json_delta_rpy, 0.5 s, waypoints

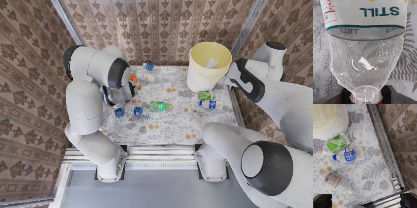R 272 -431 309, -2 -1 -100, -34 -94 2, 78. L 401 245 28, 0 0 -100, 74 -67 0, 30. Camera -169 6 952, 49 2 -87, 0 -100 -3

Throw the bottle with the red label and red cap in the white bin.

{"right": {"position": {"x": -0.1, "y": -0.1, "z": 0.0}, "rotation": {"roll": 0.0, "pitch": 0.0, "yaw": -0.1}}, "left": {"position": {"x": 0.6, "y": -14.2, "z": 60.5}, "rotation": {"roll": 0.6, "pitch": -2.9, "yaw": -2.2}, "grip": 0.33}}
